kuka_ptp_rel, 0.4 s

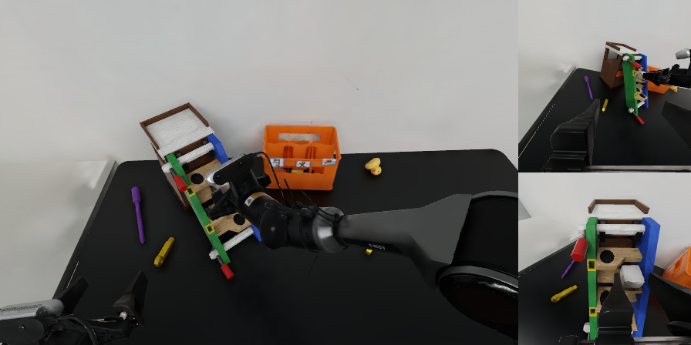R joints 54 123 -76 43 -24 -36, 396 131 164, 72 55 -42, 61 -79 0, 44. L joints 0 0 2 -5 21 -9, 175 288 201, 94 -6 -33, 0 -99 17, 100. Camera 27 36 628, 65 3 -76, -1 -100 -4

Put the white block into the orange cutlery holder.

R: PTP_REL {A1 -0.13, A2 0.72, A3 -0.82, A4 -0.13, A5 0.15, A6 0.01}
R: GRIP(45.3)
